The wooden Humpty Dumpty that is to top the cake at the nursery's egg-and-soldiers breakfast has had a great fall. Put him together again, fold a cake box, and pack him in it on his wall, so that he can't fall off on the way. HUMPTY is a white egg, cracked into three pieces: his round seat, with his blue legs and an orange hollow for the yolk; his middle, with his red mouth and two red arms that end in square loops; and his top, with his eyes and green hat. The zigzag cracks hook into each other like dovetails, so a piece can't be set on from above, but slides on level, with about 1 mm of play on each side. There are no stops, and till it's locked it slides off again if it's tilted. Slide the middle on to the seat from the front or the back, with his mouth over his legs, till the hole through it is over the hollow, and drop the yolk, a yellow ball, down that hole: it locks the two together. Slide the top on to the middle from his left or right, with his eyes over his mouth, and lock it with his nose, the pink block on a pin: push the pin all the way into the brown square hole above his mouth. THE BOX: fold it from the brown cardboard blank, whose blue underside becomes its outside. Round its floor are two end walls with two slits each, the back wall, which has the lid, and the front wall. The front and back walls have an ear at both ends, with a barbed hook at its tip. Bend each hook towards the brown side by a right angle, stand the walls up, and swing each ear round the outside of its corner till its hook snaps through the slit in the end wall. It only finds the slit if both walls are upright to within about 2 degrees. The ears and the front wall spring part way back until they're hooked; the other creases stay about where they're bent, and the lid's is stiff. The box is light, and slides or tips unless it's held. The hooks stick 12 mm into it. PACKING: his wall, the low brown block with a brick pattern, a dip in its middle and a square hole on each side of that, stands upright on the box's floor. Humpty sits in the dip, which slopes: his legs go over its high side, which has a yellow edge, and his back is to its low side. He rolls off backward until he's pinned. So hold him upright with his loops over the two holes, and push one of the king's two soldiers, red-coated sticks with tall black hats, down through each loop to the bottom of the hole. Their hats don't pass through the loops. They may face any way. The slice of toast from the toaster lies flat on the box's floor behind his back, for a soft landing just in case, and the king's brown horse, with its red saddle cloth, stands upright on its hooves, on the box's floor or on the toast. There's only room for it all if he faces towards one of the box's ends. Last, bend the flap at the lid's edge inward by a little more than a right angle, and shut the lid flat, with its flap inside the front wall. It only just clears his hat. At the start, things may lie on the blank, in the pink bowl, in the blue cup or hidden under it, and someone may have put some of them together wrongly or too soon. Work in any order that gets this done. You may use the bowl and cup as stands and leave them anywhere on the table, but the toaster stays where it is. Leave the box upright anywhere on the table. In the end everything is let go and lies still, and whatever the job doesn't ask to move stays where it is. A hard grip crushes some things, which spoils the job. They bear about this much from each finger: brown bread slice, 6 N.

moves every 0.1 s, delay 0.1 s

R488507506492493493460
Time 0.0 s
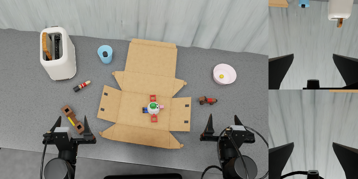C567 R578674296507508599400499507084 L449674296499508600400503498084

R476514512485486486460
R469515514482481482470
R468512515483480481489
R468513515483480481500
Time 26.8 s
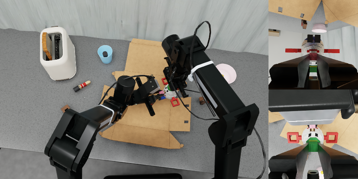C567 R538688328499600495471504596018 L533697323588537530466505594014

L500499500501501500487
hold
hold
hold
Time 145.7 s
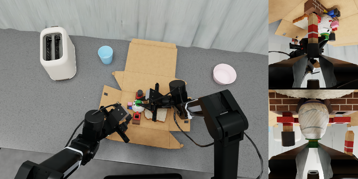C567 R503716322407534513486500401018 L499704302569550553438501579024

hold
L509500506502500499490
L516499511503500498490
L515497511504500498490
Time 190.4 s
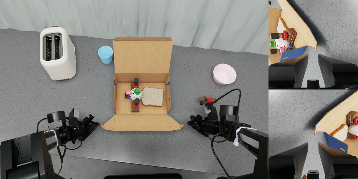C567 R560724300450581532426442533022 L464726298560571538444571457021

R495501500 L501500501503501498500
R498499500 L502497501502501499500
L502498499
L502498499
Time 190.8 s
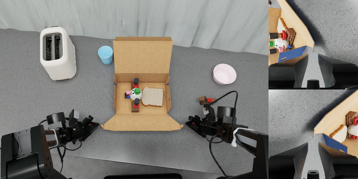C567 R559724300450580533427441533022 L464726298560570539444571458021

L501498499
L501498500
hold
hold
hold
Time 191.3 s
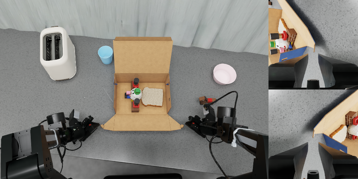C567 R559724299450580532427441533022 L464726298561569539444572459021

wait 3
R496504501 L504503501501503504500
R494508501 L506506502501505507500
R494509502 L506507503501505509500
R498505504 L502505504501502507500
R499505504 L501505504501501506500
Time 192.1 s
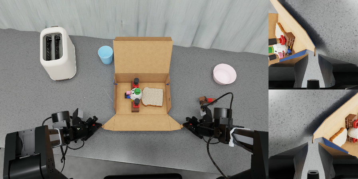C567 R556727299449580531427440533022 L467728298558574535437568463021

R499506503 L501505504501502506500
R498507503 L503505504501502507500
R498507503 L503506504501503507500
R498506503 L502506504500502506500
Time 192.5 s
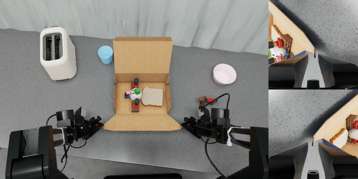C567 R555729299449580531427440533022 L468729299554577534431564466021

R500503503502501498478 L500504503500501504479
R502502502502501498478 L499502502500500502479
R503501502501501499491 L499501501500499501491
R503501502
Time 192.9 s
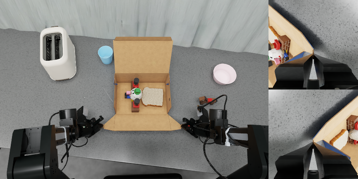C567 R554730299449580532427440533003 L468730299552579533428561467003

R502501502
R502501502
R502501502
R502500502
R502500502
R502500502
R501500501
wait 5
R501500501500498493499 L500500501501503506498
R500499502500495488499 L501500501501506512498
R500500501499493485499 L500499501500508516498
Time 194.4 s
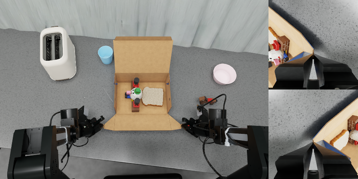C567 R555729300452582532424443531003 L469730300549581533425558468003

R499500499499492485499 L500499499500509516498
R499500498498492485499 L499500498500509516498
R499500498498492485499 L499500498500509516498
R499500498499492485499 L499500498500509516498
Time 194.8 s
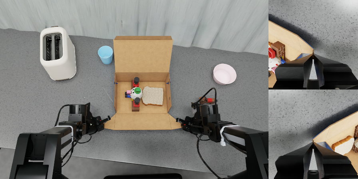C567 R554729301467590528411460523003 L469730300535589529412542477003

R499500497499492485499 L499500498500509516498
R498500497499492485499 L499500498500509517498
R498500498498491485499 L499500498499509517498
R499500498498491485499 L499500497499509516498
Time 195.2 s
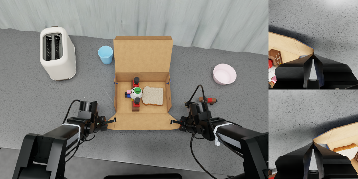C567 R554729301483595526403479514003 L469731300519595526404523487003

R498501497498491485499 L499500497499509516498
R498501497498491485499 L499500497500509517498
R498501497498491485499 L499501497500509517498
R498501497498493488499 L498501498499508515498
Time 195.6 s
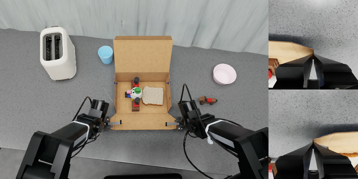C567 R553729301500597525400499503003 L469731300503597525400503497003

R498501497498494490499 L498500498499507513498
R498501497498495492499 L498500498499506510498
R499501497498496494499 L498500497499505508498
R499501497498497497499 L498500497499503505498
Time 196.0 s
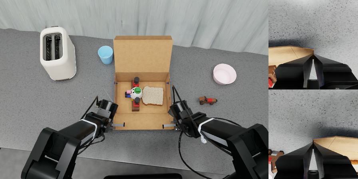C567 R553729301511596525401513496003 L469731300491596526401490504003

R499501497 L497500497498502503498
R499501497 L497500498498502502498
R499501497 L497501497498502502498
R499501497 L498501497
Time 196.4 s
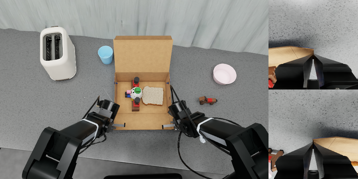C567 R553729301513596525401514495003 L469731300489596526401488506003

R499501497 L498501497
R499501497 L498501498
R500501498 L499500498
L499500498
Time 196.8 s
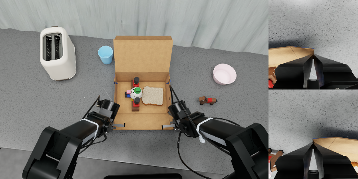C567 R553729301513596525401515494003 L469731300489596526401487507003

L499501498
L499501498
L499500498
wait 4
R500500500500500500514 L500500499500500500514
R500500500501500500513 L500500499500500500512
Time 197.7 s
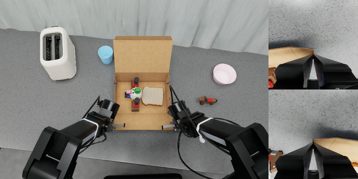C567 R553729301512596524401514494004 L469731300489596525401486507004

R500500500501500500509 L501500501501499500508
L503498506503498498500
L503498506503498498500
L503499504
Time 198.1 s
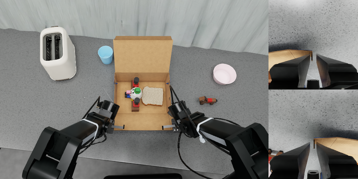C567 R553729301513596524401515494014 L468731299488596524401486508013

L502500502
hold
R498489497 L502490498
R497479495 L503480495
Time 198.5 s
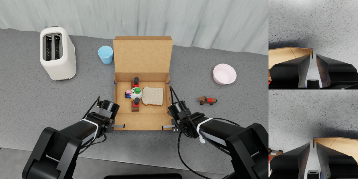C567 R553728300512596525401514494014 L469730299488596525401486507013

R497475492 L503474492
R498475492 L502475490
R493480493503490495515 L503472502496490499540
R488485495508478491515 L504468515495481496540
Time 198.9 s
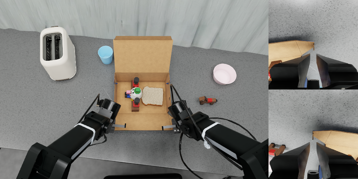C567 R550718298512595528402516490020 L471719299489596525401488504027

R485491496511471488508 L505473520494475494528
R485493499512469488500 L504482517492473494509
R484496501513469488500 L505492516492472494500
R483498501513468488500 L506496518493472493500
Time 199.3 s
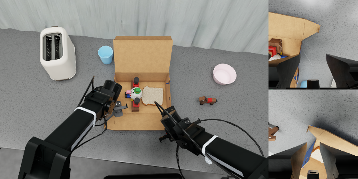C567 R545716296512589543413530461028 L473711308490598517403494476055

R482501501513468488500 L506505519493473493500
R481502502514468489500 L506512520494473493500
R480504502514468489500 L503511510495482496500
R479504502514468490500 L501505501497492499500
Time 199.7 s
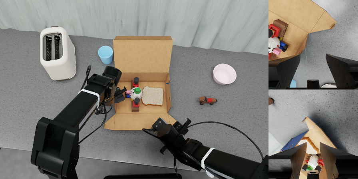C567 R538718294501579562445552435028 L475713317495600509417501444055

R478507502514468490500 L500501498
R478510501514468490500 L499501498
R479510501513471492500 L499502498
R479509501512474494500 L499502498
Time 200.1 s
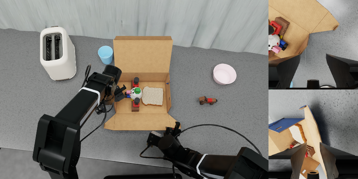C567 R533724292486570570481568429028 L476713317495600508418501443055

R482506502509480496500 L499501498
R485503501507485498500
R490500501504492500500
R494499500502496501500
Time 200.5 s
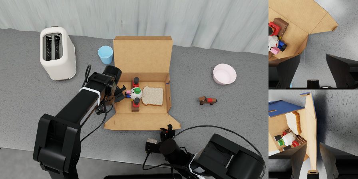C567 R529727292477565573498575433028 L475713317495600507418500443055

R496498500
R497499499
R497500499
R498500498
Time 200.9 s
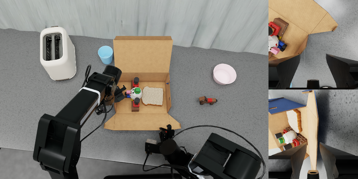C567 R529726292476564573499575434028 L475713317495600507418500443055

R498500499
hold
hold
hold
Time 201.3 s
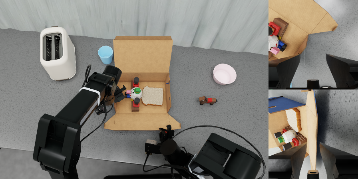C567 R528726292475564573499575434028 L475713317495600507418500443055

hold
R498507506
R497513511
R496515515
R495513516
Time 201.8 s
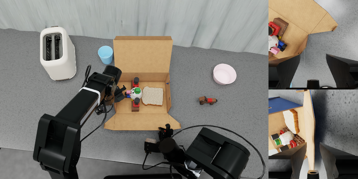C567 R528730294475565572499574433028 L475713317495600507418500443055

R496507510
R498502504
R500495505500499500473
R500490508500499500473
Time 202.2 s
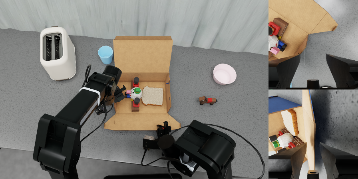C567 R526732298474564573499575434015 L475713317495600507418500443055

R501488508500500500486
R502492506
R502499501496499499500
hold
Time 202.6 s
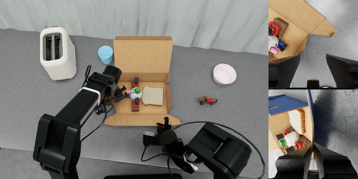C567 R526728301474563573499575434003 L475713317495600507418500443055

R501499503492500500500
R501496507486500500499
R501495508482500500499
R501495507481501500499
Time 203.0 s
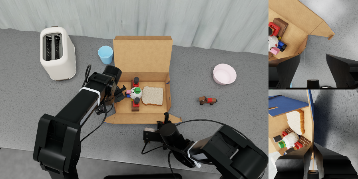C567 R526726303473572564499566425003 L475713317495600507418500443055

R502496507481501500499
R502497507480500500499
R502497508480500500499
R502498507480500500499
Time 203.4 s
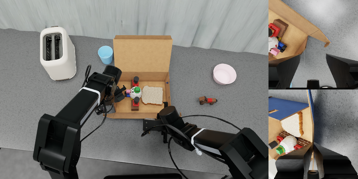C567 R526723307473584548499549413003 L475713317495600507418500443055

R502499507481500500499
R503499507481500500499
R503500507480500499499
R502501507480500499499
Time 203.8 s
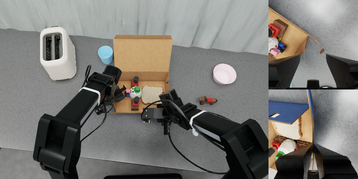C567 R526721312473593525498525403003 L475713317495600507418500443055

R503501505483500499499
R503502504485499499499
R503503501488499499499
R503503500491500499499
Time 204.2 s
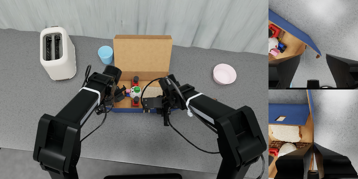C567 R526721316473596508498508400003 L475713317495600507418500443055

R502503498494500499499
R502503496496500499499
R502503496497500499499
R502503496
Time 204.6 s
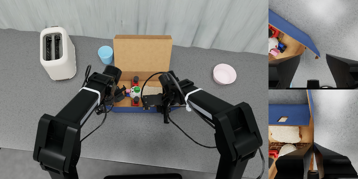C567 R526721316473596505498505400003 L475713317495600507418500443055

R502504496
R502503496
R502503496
R502503496
R502503497
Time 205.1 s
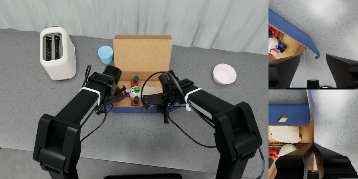C567 R526721316473596505498505400003 L475713317495600507418500443055

R502503497 L504512504500501500500
R502502497 L508521507
R502502496 L507518506501502500500
R502503496 L506514507501505499500
R502503497 L505513508501507499500
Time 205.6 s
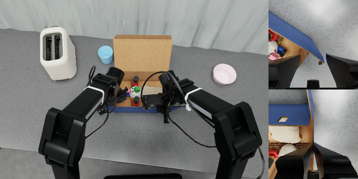C567 R526721317473596505498504400003 L477719318495600507417499445055

R502502497 L505513506500507500500
R502502496 L504506506501512499500
R502503496 L504501506501518499500
R502503497 L504500506500521499500
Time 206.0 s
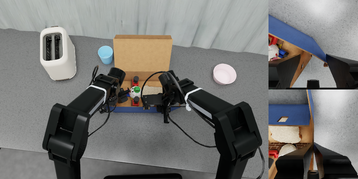C567 R526721317473596505498504400003 L478722320495600507410499457055

R502503497 L504500506500521499500
R502503496 L504500507501521499500
R502503496 L503500507501522499500
R502502497 L502500508501522499485
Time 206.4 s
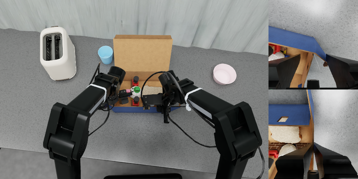C567 R526721317473596505498504400003 L479722321497600507402499478055

R502502497 L502500508501522499485
R502503496 L502501508501514499481
R502503496 L503501508501507498488
R502503497 L504500507501502498481
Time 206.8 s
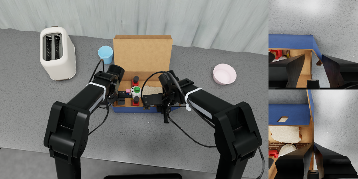C567 R526721317473596505498504400003 L479722323498600508400498499031

R502502497 L504500505501501498486
R502503496 L504500504501501498476
R502503496 L505500503500501497481
R502502497 L502500503500501499494
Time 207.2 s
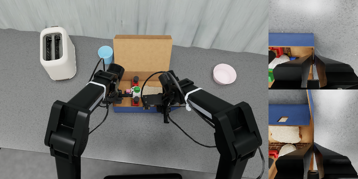C567 R526721316473596505498504400003 L480722323499600508400499501005

R501502497 L500501503
R502503496 L500501503
R502503496 L500500503
R502503497 L500500503
R502502497 L500500502
R501502497 L500500502
R501502497 L501500502
R502502497 L501500502
R502502497 L501500502
R501503497 L501500502
R501502497 L500500502
R502502497 L500500502
R502503496 L501500502
R502502497499500499517 L501500502
R502502497499500499517
